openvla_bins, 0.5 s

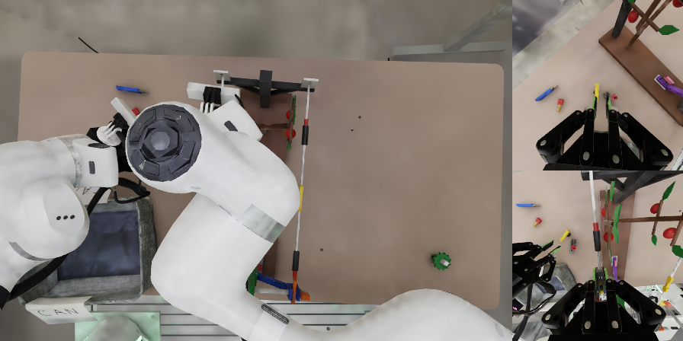R -73 -6 638, 2 5 100, 100 6 -3, 18. L -214 -54 742, 48 -21 85, 61 78 -16, 23. Camera 852, -2 -2 -100

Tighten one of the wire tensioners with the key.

128 128 128 128 128 128 0 129 122 141 143 114 129 66
